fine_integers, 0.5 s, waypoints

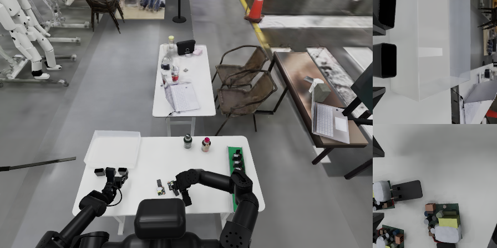R 420 -48 47, 26 18 -95, -30 95 9, 72. L 505 318 78, 86 -7 -51, -8 -100 0, 70. Camera -62 -56 1307, 62 -4 -78, -3 -100 3
42018,-4785,4735,-4188,28196,1987,7225,50539,31842,7787,26974,-1053,15285,6972

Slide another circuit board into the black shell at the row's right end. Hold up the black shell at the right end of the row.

42707,-2630,4710,-6557,27758,1052,7294,50542,31843,7792,26969,-1042,15286,7046
